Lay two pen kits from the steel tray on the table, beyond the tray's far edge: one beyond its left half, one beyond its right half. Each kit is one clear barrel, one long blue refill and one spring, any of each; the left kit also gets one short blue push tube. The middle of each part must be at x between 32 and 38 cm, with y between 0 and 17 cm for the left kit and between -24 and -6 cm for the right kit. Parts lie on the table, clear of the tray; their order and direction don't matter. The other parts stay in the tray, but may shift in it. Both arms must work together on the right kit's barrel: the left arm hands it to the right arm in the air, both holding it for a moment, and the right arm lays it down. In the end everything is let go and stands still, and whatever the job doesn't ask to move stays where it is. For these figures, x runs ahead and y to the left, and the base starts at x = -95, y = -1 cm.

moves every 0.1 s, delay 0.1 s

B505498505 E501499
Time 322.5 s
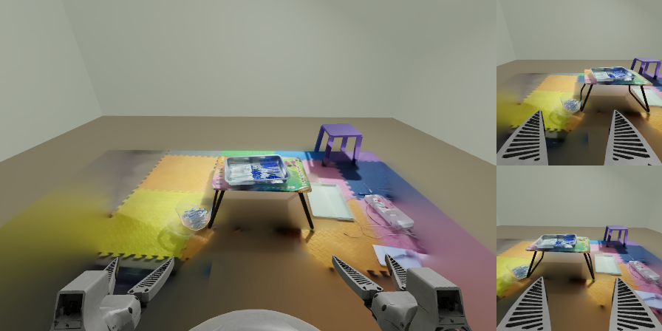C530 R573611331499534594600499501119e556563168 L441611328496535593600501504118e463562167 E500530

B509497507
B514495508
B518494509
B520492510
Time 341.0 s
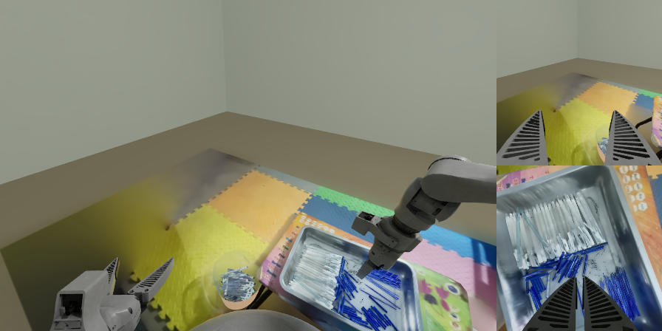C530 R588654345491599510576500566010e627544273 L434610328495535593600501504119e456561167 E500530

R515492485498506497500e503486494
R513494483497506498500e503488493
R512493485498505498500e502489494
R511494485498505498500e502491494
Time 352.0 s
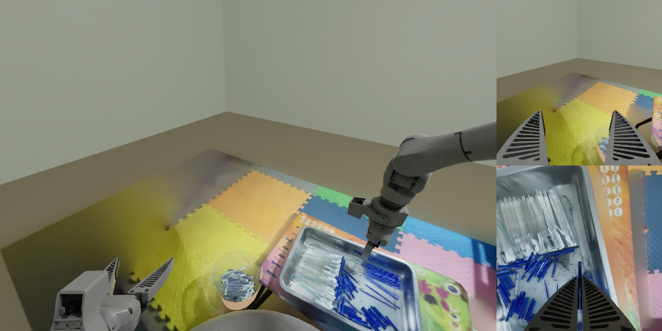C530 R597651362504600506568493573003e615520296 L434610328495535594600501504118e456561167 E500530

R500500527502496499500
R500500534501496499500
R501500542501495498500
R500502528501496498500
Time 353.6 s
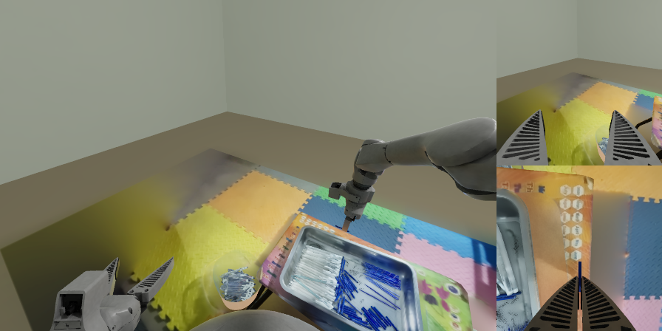C530 R598661398506599511558488581003e591541314 L434610328495535594600501504118e456561167 E500530

R501509502
R501506502
R501505501
R501505501
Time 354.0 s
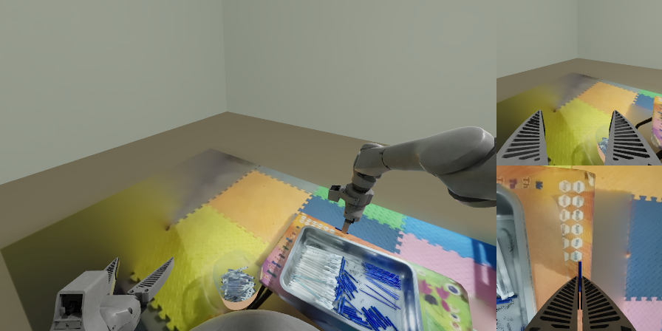C530 R598663398506599511558488581003e590544314 L434610328495535594600501504118e456561167 E500530

R501505502
R500505502
R500505501
R500504501
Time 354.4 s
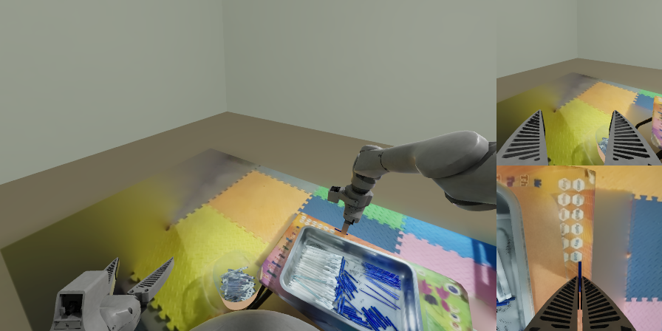C530 R598665398506599511558488581003e589545314 L434610328495535594600501504118e456561167 E500530

R501503501
R501502501
R501501501500499499514
R501501502500499499506
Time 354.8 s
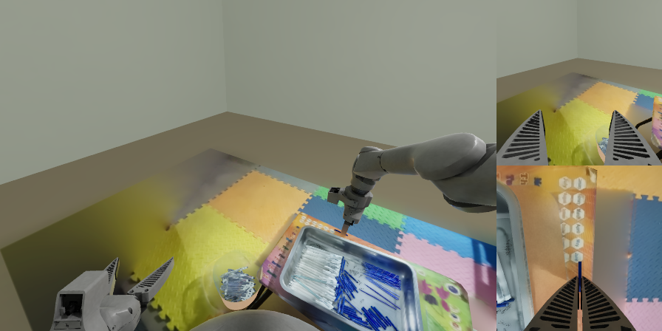C530 R598666398506599511558488581006e589546314 L434610328495535594600501504118e456561167 E500530

hold
hold
hold
hold
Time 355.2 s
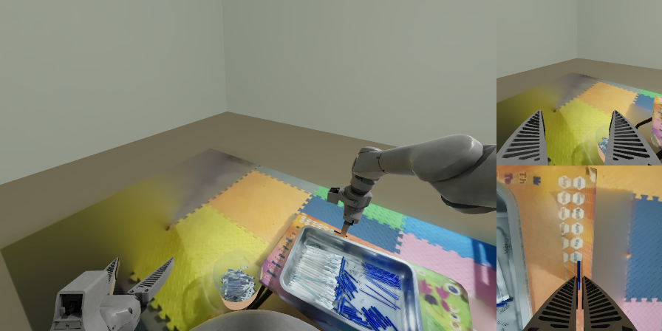C530 R598666399507599511557487581008e588546314 L434610328495535594600501504118e456561167 E500530

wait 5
R499492499
R499483498
R501465492
R502453485
R501463476500502501500
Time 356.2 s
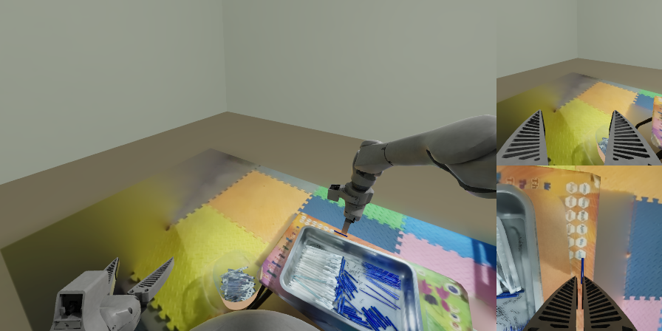C530 R597659395507599510556488582008e593537314 L434610328495535593600501504118e456561167 E500530

R502480469499502502500
R503492463498501502500
R503494476
R502496476499501502500
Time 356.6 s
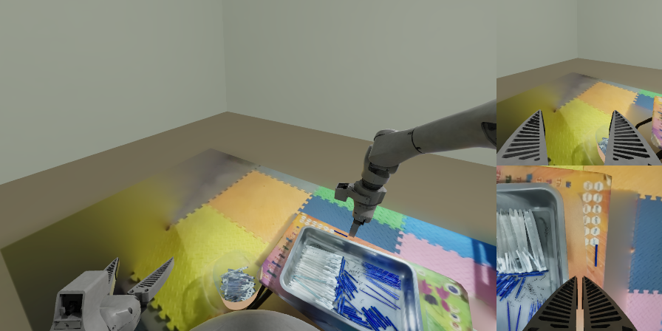C530 R597652384505600508556490582008e603524308 L434610328495535593600501504118e456561167 E500530

R503499468498501502500
R503500461497501502500
R502498476
R501499476
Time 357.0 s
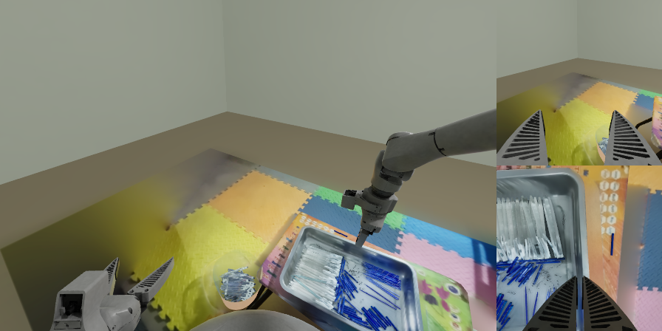C530 R598652372503600506556494583008e610520302 L434610328495535593600501504118e456561167 E500530

R502502468499501501500
R502503460498502502500
R502500476
R501501476
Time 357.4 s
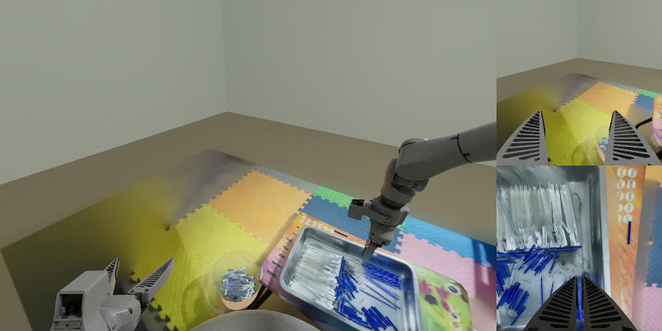C530 R598653361502600504556496583008e615518295 L434610328495535593600501504118e456561167 E500530

R502504468499500501500
R502505461
R502502478e513508481
R501502478499501500500e512512481
